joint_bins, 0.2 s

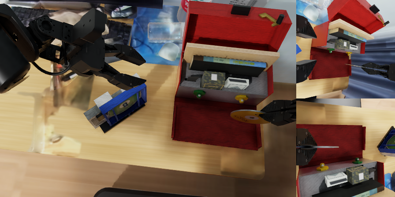R joints -16 -82 26 -125 -29 34 57, 381 -249 154, 7 47 -88, 99 -11 2, 4. L joints -61 67 -60 -116 48 35 -47, 430 100 241, 12 -74 -66, -99 -13 -3, 47. Camera 155 49 835, 33 4 -94, 11 -99 0

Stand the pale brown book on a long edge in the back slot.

86 165 155 136 185 155 182 0 174 177 149 112 146 90 146 131
